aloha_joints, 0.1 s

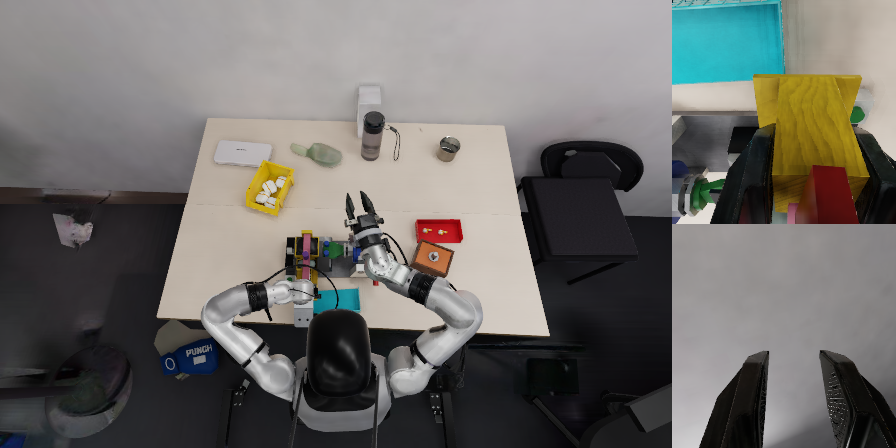R joints -152 -65 122 -24 -48 26 42, 380 -48 383, 97 23 5, -23 96 13, 29. L joints -116 68 -99 -34 8 -12 -70, 228 93 99, 21 3 -98, 3 100 4, 32. Camera 2 0 1058, 41 0 -91, -4 -100 -2
[-2.019, 1.186, -1.729, -0.588, 0.143, -0.213, -1.218, 0.39, -2.653, -1.132, 2.125, -0.420, -0.845, 0.458, 0.736, 0.36]

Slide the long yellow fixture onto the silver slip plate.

[-1.988, 1.223, -1.738, -0.594, 0.186, -0.252, -1.168, 0.02, -2.653, -1.132, 2.125, -0.420, -0.845, 0.458, 0.736, 0.36]
